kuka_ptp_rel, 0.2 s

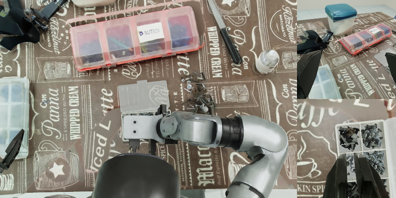R joints -73 -40 58 -34 60 72 16, 173 18 39, -6 48 -87, 100 5 -4, 8. L joints 8 45 98 -45 -35 85 -83, 153 282 228, 90 -36 -26, -36 -93 4, 82. Camera 112 -1 923, 16 1 -99, 8 -100 0

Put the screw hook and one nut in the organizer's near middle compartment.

R: PTP_REL {A1 0.49, A2 -0.07, A3 1.06, A4 0.26, A5 -1.12, A6 -1.02, A7 -0.03}
R: GRIP(0.0)
